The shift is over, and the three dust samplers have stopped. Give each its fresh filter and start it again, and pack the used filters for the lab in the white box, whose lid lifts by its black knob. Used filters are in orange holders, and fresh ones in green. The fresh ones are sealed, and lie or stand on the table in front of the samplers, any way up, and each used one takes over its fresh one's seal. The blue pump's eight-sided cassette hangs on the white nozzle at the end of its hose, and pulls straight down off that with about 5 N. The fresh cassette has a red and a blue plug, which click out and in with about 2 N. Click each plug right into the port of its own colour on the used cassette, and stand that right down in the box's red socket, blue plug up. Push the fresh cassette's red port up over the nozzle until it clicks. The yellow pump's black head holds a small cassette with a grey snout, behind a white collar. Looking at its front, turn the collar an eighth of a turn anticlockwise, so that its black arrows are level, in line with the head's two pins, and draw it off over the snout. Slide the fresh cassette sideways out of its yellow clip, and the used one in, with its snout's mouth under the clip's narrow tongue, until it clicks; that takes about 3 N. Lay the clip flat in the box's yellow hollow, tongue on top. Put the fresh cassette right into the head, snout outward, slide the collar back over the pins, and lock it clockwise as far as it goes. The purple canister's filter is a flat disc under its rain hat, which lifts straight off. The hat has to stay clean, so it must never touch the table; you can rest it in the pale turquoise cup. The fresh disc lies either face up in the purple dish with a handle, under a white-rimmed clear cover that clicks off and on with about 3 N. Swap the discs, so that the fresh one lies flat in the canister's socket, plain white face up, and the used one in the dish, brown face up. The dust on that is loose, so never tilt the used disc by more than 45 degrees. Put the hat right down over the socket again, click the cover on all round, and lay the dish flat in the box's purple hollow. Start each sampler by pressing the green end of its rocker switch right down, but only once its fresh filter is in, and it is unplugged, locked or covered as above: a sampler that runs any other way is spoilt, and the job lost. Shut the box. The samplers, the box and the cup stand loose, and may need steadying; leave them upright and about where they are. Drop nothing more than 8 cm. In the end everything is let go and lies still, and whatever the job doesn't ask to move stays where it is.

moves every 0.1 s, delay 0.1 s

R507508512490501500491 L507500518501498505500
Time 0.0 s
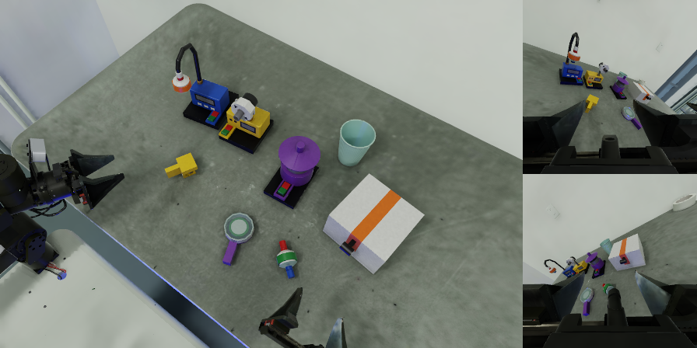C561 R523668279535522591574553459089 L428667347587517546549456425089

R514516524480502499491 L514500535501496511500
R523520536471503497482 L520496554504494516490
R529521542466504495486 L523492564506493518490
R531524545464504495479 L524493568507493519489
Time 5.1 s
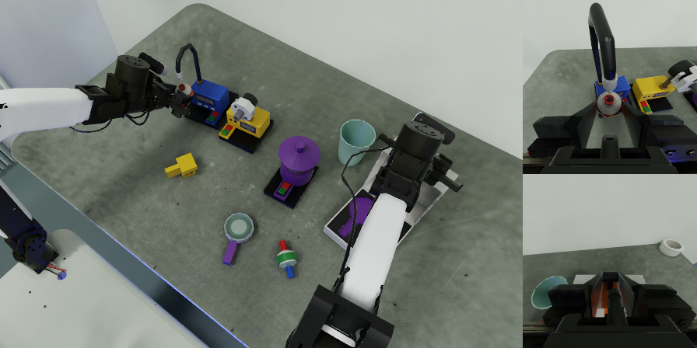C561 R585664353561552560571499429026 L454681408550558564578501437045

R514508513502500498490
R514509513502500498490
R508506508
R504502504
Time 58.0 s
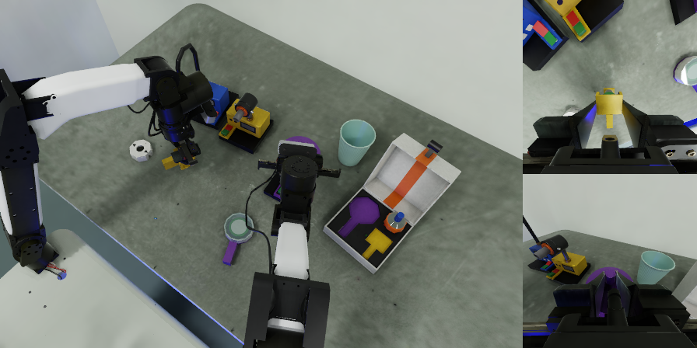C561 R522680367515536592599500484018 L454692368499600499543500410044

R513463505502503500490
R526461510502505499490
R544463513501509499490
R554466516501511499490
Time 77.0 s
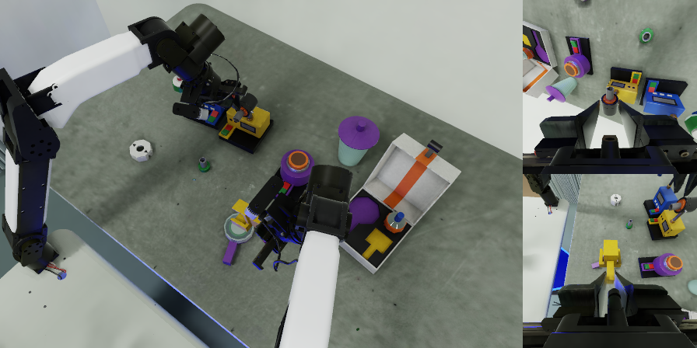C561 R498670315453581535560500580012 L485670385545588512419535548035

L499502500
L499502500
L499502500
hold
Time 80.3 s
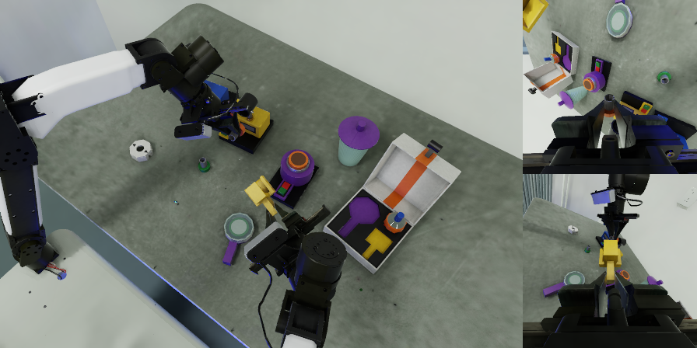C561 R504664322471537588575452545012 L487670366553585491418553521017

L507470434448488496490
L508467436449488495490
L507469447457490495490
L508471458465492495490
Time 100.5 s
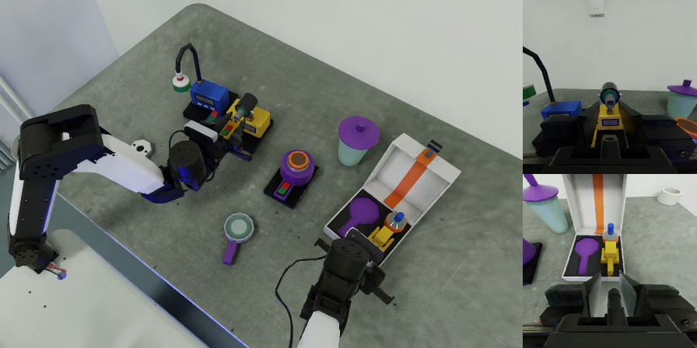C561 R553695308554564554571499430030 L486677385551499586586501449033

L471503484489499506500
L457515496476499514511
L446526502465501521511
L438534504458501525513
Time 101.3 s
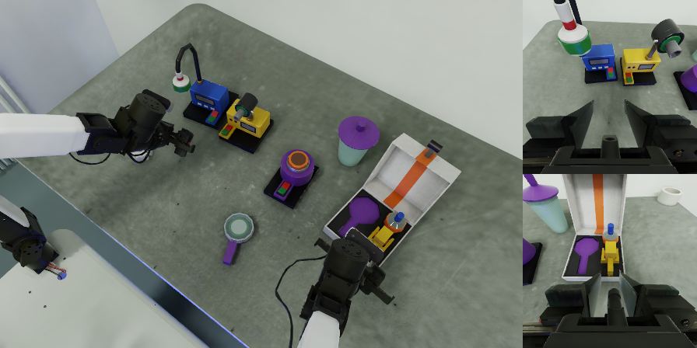C561 R553695308554564554571499430030 L450689384533576555585501448057

L435528493456504527508
L446522492463504522509
L455516491470504518505
L476507493484503509500
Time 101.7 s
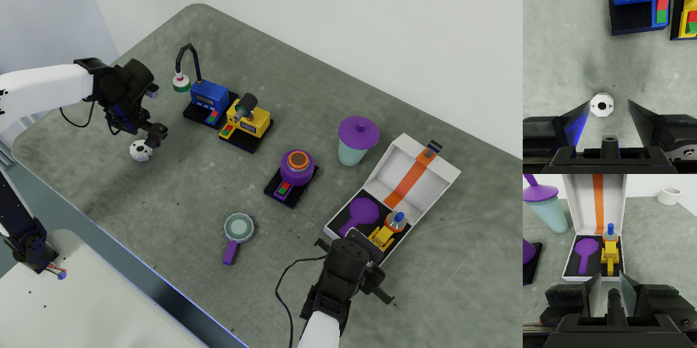C561 R553695308554564554571499430030 L427699384505599509585501447070

L490501495494502503500
L499497497
L501497499
L501497499
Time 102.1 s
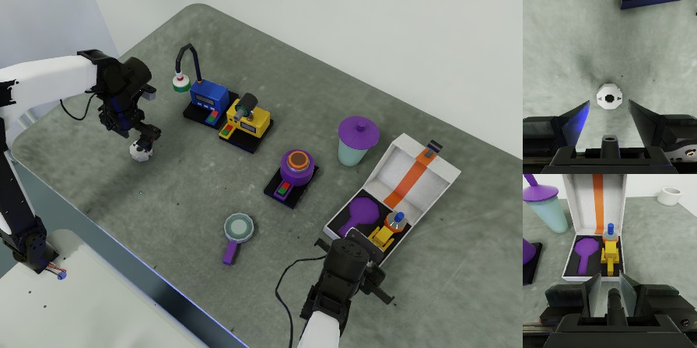C561 R553695308554564554571499430030 L423701383499600499584500445071

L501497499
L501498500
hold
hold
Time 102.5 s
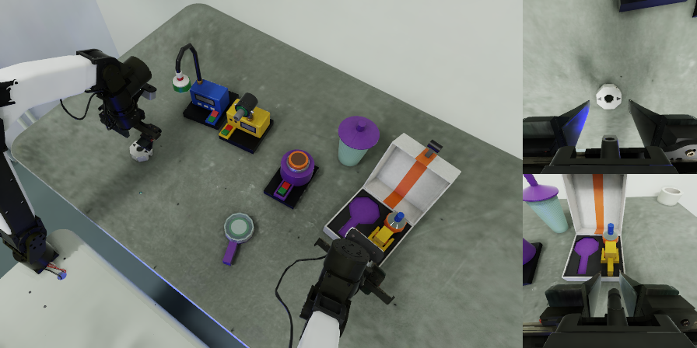C561 R553695308554564554571499430030 L423700383500600500584500445071

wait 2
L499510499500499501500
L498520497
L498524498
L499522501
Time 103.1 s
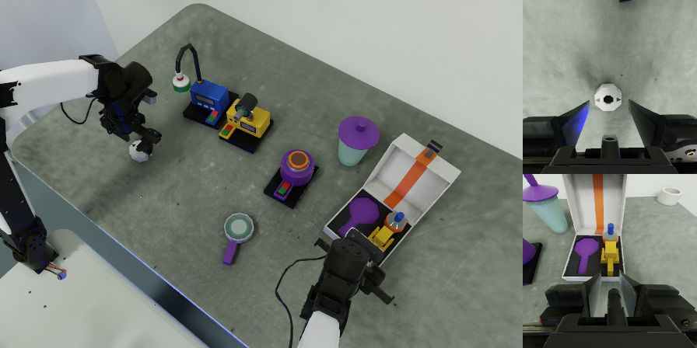C561 R553695308554564554571499430030 L423705382499600498583500445071

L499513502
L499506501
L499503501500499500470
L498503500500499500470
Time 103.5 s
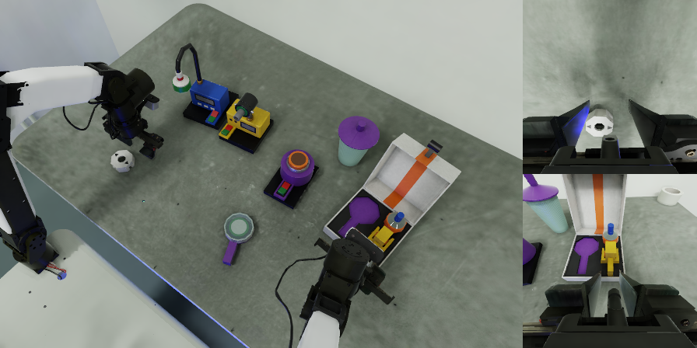C561 R553695308554564554571499430030 L423708382499600499583500445065

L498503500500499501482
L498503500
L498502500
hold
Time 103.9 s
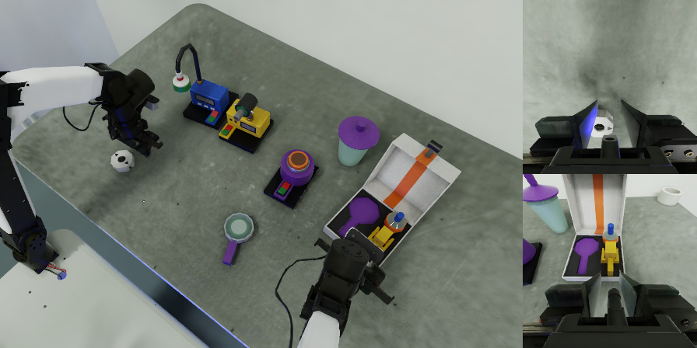C561 R553695308554564554571499430030 L423708382499600499584500445041

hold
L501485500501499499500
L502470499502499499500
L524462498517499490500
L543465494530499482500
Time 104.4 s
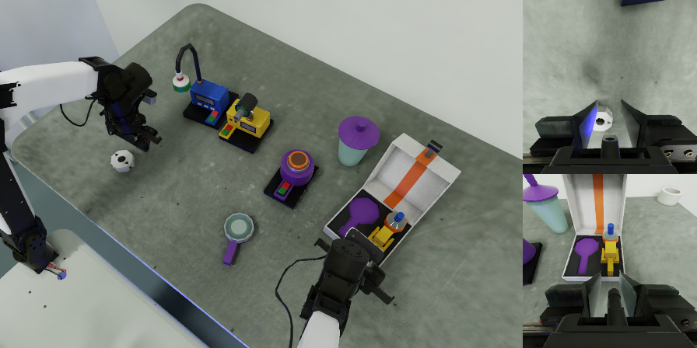C561 R553695308554564554571499430030 L424702382502600504584501446041

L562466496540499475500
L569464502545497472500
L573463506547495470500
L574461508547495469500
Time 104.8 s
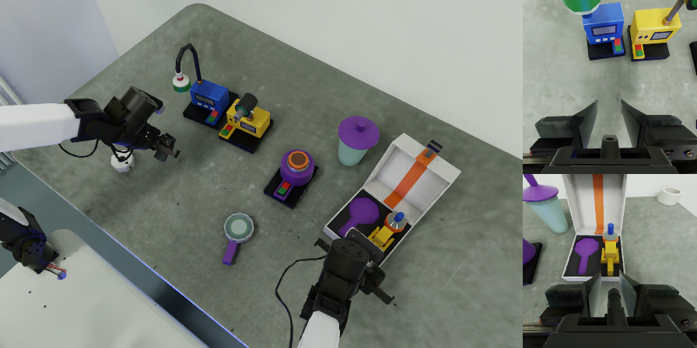C561 R553695308554564554571499430030 L446691378529582549584503445041

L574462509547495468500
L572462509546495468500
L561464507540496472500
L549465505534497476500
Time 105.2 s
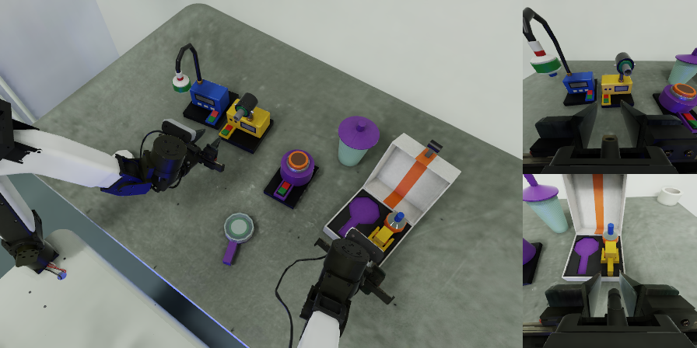C561 R553695308554564554571499430030 L477683379549523584586502449041

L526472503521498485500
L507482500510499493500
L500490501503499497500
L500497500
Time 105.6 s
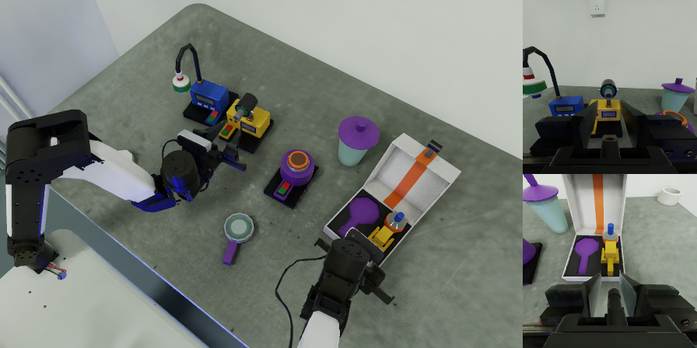C561 R553695308554564554571499430030 L484677380550501587587500450041

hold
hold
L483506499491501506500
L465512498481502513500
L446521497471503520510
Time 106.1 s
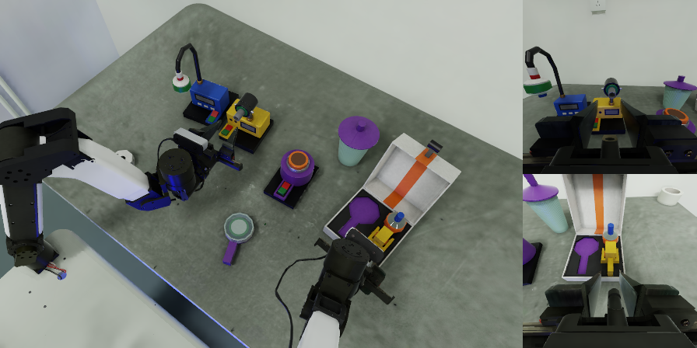C561 R553695308554564554571499430030 L480676380549508587587501451041

L437532494464505525510
L430538491461505527511
L428540488459505528506
L428536486459506528509
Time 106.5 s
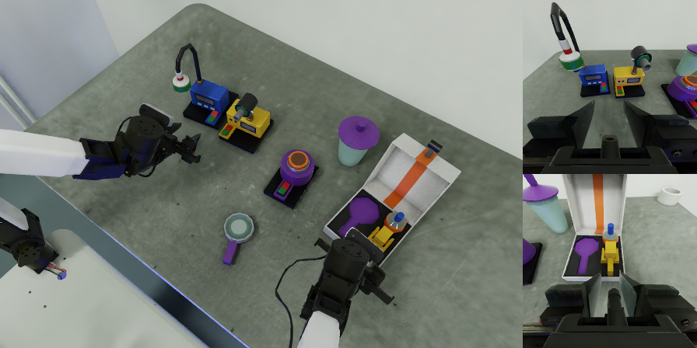C561 R553695308554564554571499430030 L455684380543556571584504446054

L428531485460506527507
L428529483460506526510
L428526483461507526507
L438521484466507522507
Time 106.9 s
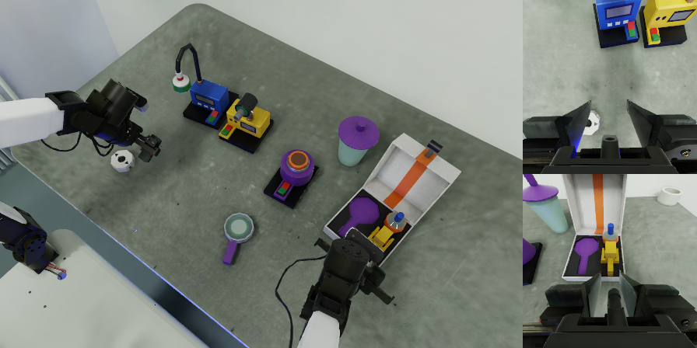C561 R553695308554564554571499430030 L428695378518594530581503442066

L449515485471506518500
L473507489483504509500
L491501492493503503500
L500498496
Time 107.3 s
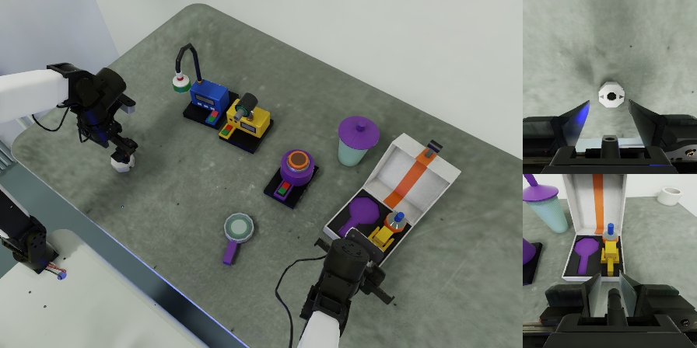C561 R553695308554564554571499430030 L411700375498600500578501437071

L501498498
L501498498
L501498498
L501498499
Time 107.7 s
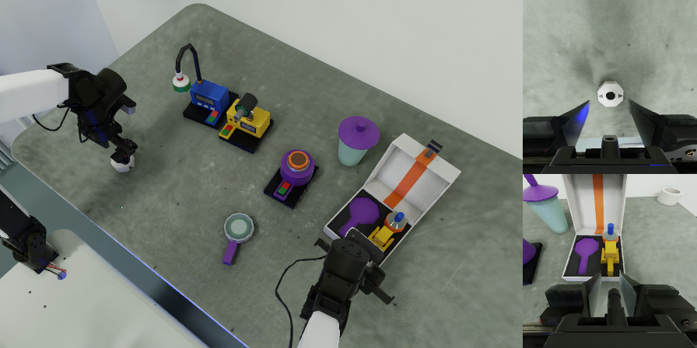C561 R553695308554564554571499430030 L411700375499600500577501436071

hold
hold
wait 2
L502510500
L503520501500499500500
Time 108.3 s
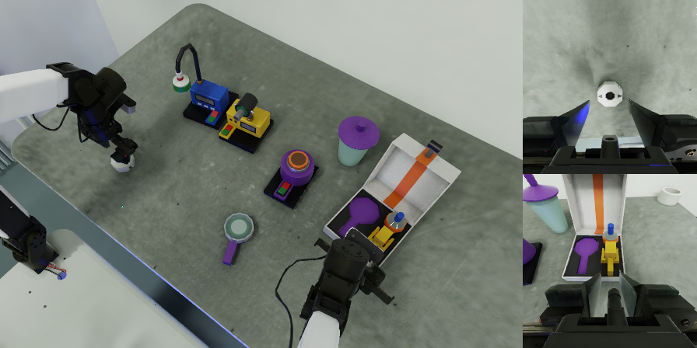C561 R553695308554564554571499430030 L412700374499600500577500436071

L502524501
L501522502
L501513501
L500506501
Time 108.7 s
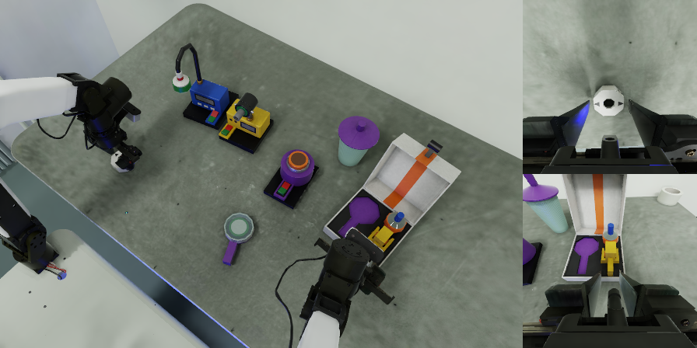C561 R553695308554564554571499430030 L412707374499600499577500436071

L500502500500499500470
L499502499500499500470
L499502499500499500482
L499502499500499500490
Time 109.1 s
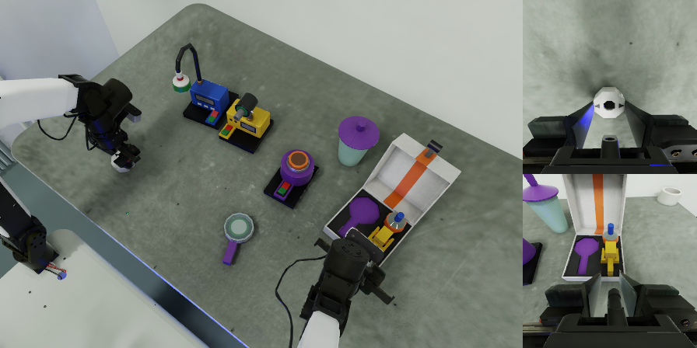C561 R553695308554564554571499430030 L412708374499600499577500436052

L499502500500499500490
L499502500500499500490
L499494500
L499486499
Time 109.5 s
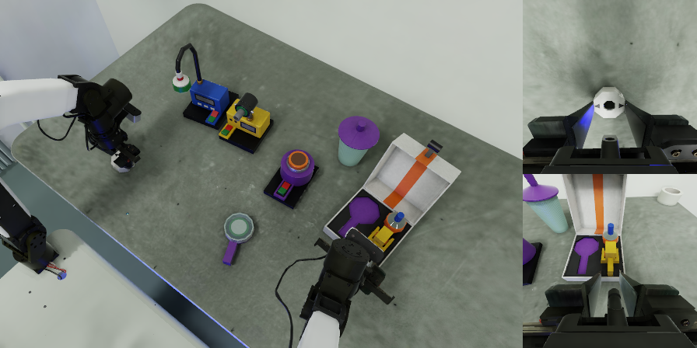C561 R553695308554564554571499430030 L412708374499600500577500436052

L500480499
L500478500
L500486500
L500493500
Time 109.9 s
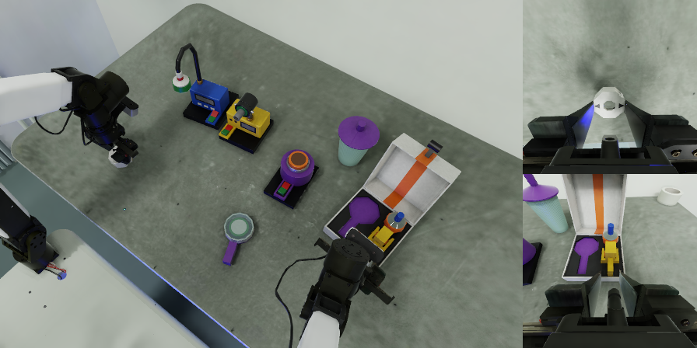C561 R553695308554564554571499430030 L413702375500600500578500437052

L500497500
L500497501
L500497501
L500497501
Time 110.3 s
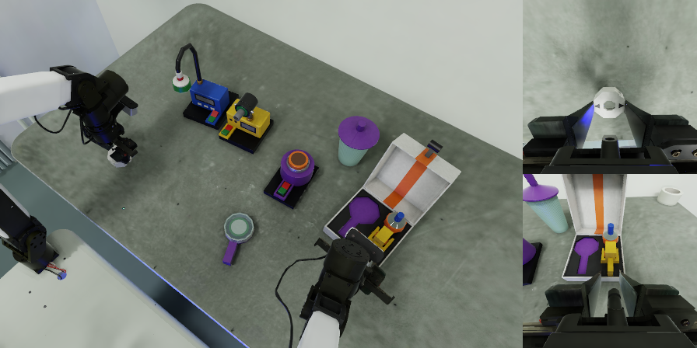C561 R553695308554564554571499430030 L412702375499600500578500437052

hold
hold
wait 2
L519494502509499494490
L538488504519498487490
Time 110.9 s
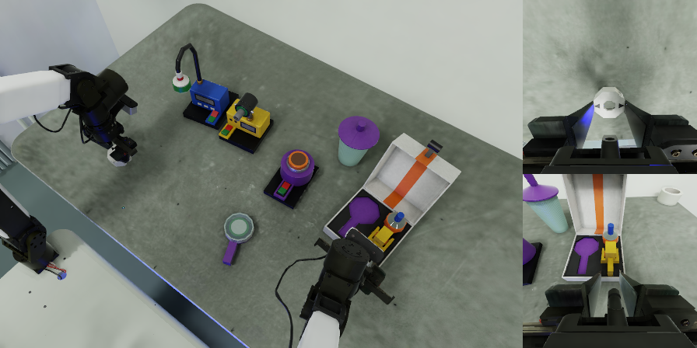C561 R553695308554564554571499430030 L414700374501600502578501437052

L558482507529497480490
L567479510535495476490
L571476513538493474490
L572473515538492472490
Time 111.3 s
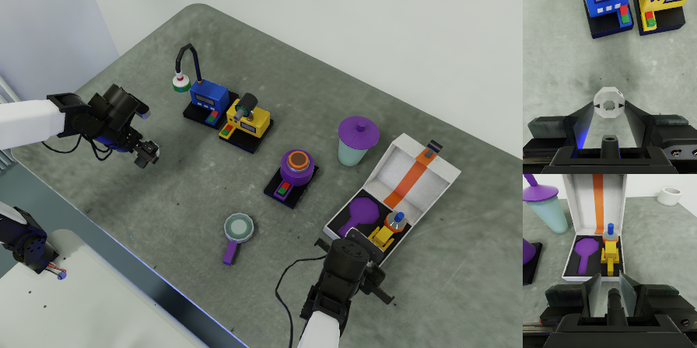C561 R553695308554564554571499430030 L438694374528587541578504438052

L571470515538492471490
L571467514539492470490
L569465513539492470490
L568462511539492469490
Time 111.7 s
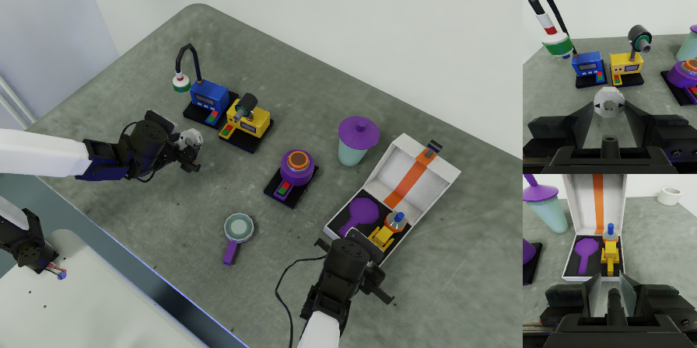C561 R553695308554564554571499430030 L462688377546552572583505444052

L556464509534494473490
L544466506529495477490
L522475504518496486490
L504487501508497494490
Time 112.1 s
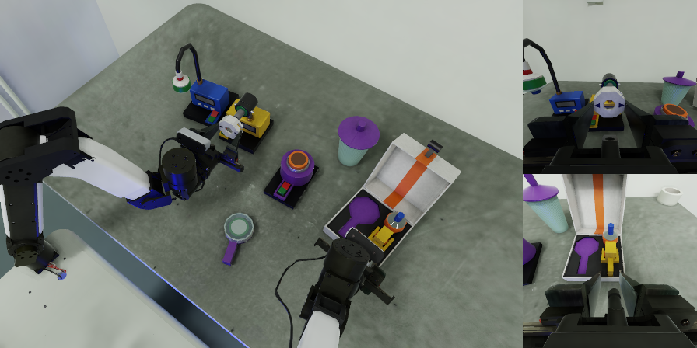C561 R553695308554564554571499430030 L484679380551506586586501449052

L498495500502498498490
hold
hold
hold
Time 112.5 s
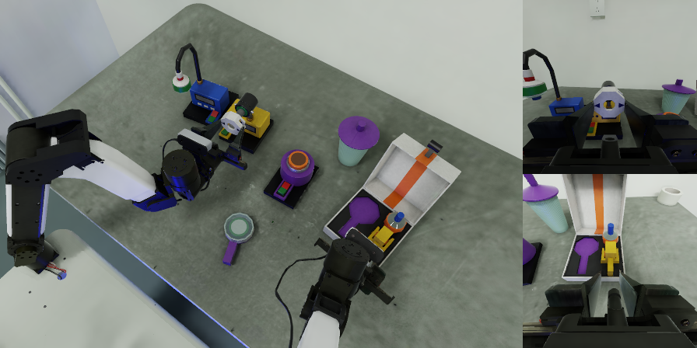C561 R553695308554564554571499430030 L484676380549500587587500451052

hold
hold
hold
hold
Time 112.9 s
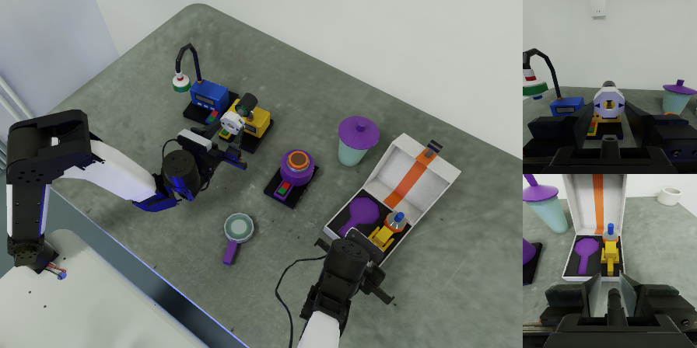C561 R553695308554564554571499430030 L484676380549500587587500451052

L502502504
L504503508500501501490
L506501509
L506500509
L505500504
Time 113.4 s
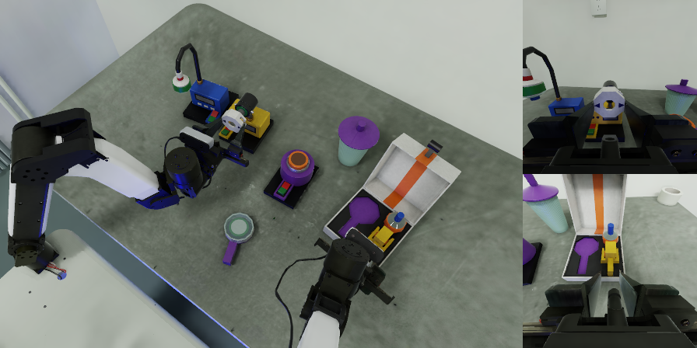C561 R553695308554564554571499430030 L485677383548500588588500452052

L502501502
hold
hold
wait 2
L502500502
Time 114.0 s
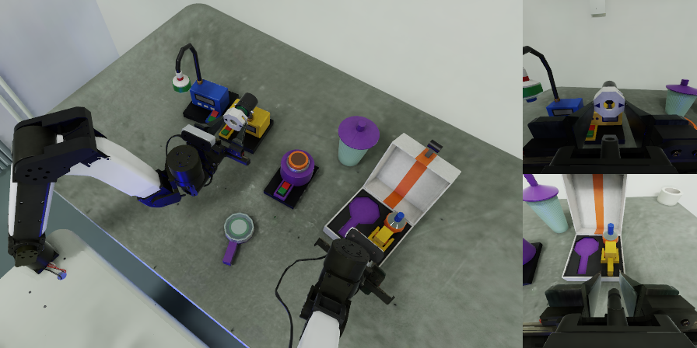C561 R553695308554564554571499430030 L486677383549501587587500451052

L502499503
L502500504
L503500504
L503500505
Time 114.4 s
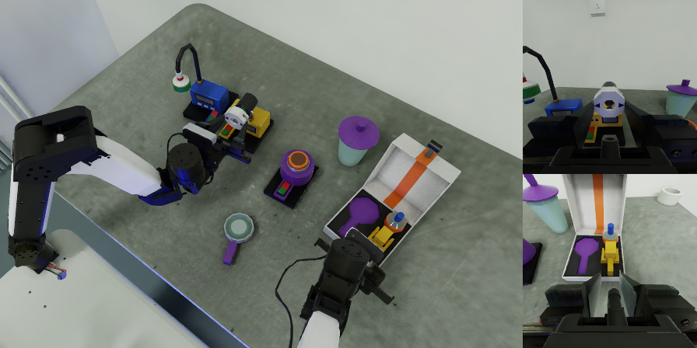C561 R553695308554564554571499430030 L486677385549501587587500451052

L504500505
L502500504
hold
hold
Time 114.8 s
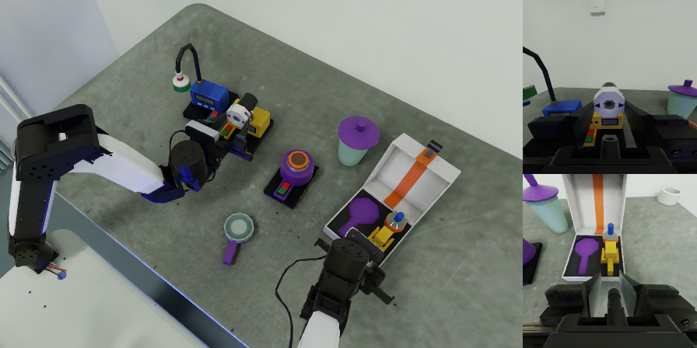C561 R553695308554564554571499430030 L487677386549501587587501451052

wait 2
L502500503
L504499506
L505500507
L505500507
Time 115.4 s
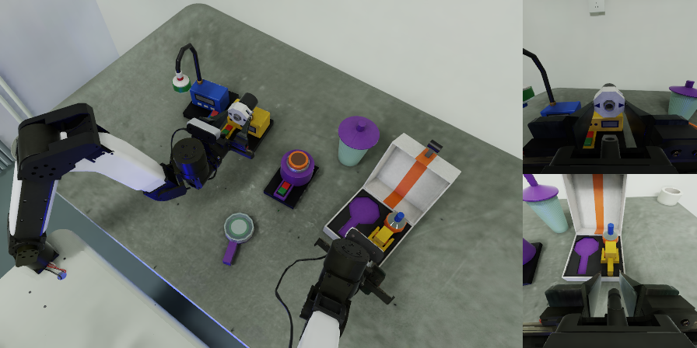C561 R553695308554564554571499430030 L488676388549500587587500451052

L505501508
L505501509
L503501505
hold
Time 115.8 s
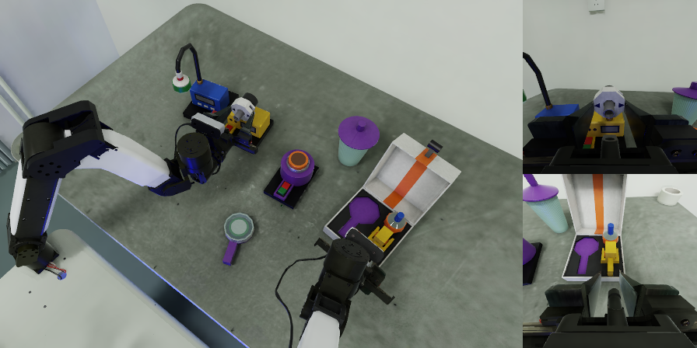C561 R553695308554564554571499430030 L490676391549501587587501451052

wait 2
L501500501504500508490
L501500500508500515490
L500500500512500520490
L501500500513500523490
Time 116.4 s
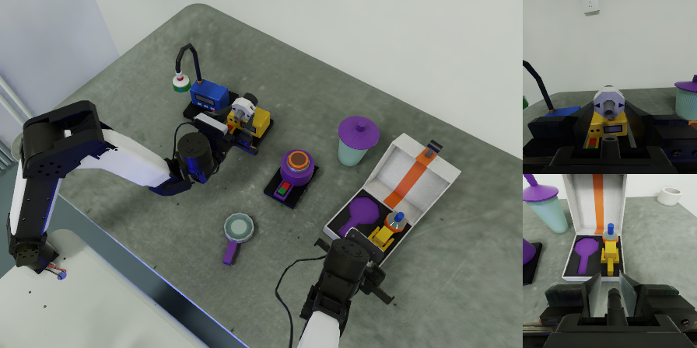C561 R553695308554564554571499430030 L490676391549501587587513452052

L501500500514500525490
L501500500514500526490
L501500500514500526490
L501500499514501526490
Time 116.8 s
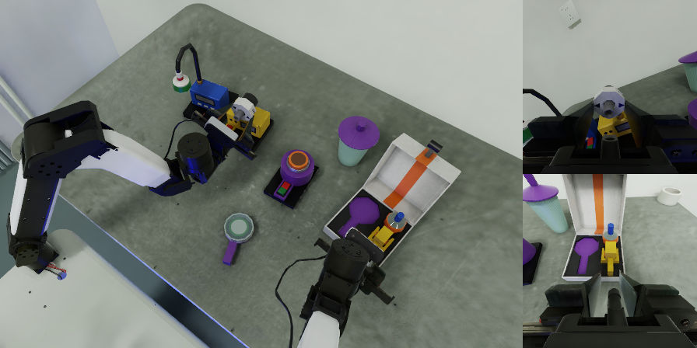C561 R553695308554564554571499430030 L490676391548500588578546457052

L501501499514501525490
L501501499514501525490
L501500499509501516490
L501501499503501507490
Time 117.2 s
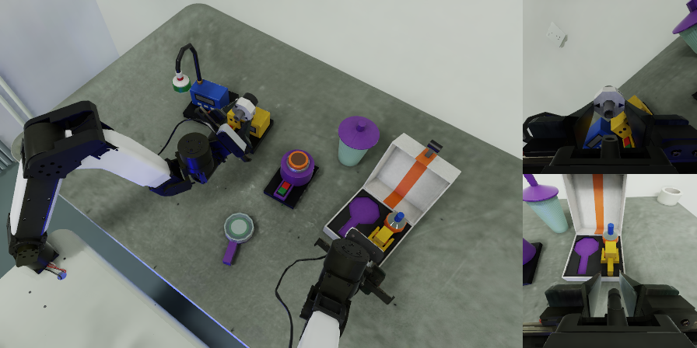C561 R553695308554564554571499430030 L490676391548500588560572467052

L501501499502501505490
L501501499502501505490
L501501499502501505490
L501501499502501505490
L501501499502501504490
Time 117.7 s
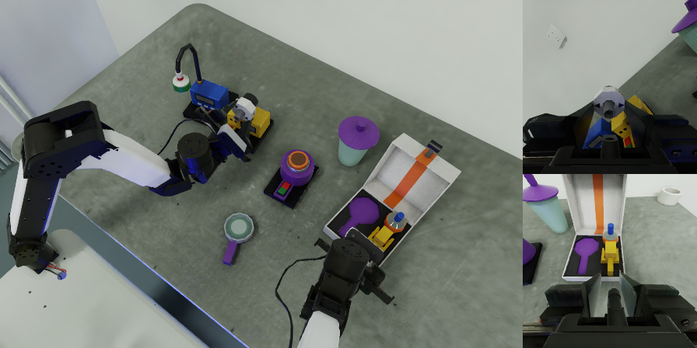C561 R553695308554564554571499430030 L490676391549500587559573467052

L500502500501500503490
hold
hold
L499502500
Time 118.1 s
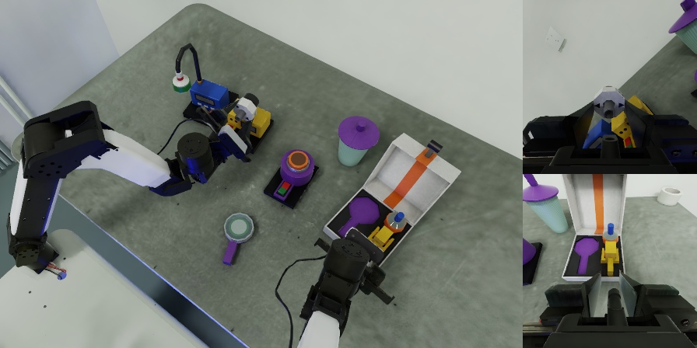C561 R553695308554564554571499430030 L491676390550500587558575467052

hold
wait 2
L500500500
L500500500500500500519
L500500500500500500519
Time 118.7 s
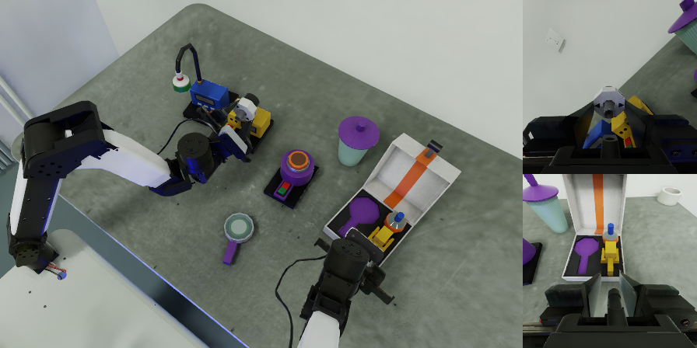C561 R553695308554564554571499430030 L490676391549500587555577469055

L503497498498502495512
L501495499498501493500
L500496500498501493500
L500496500499500495500
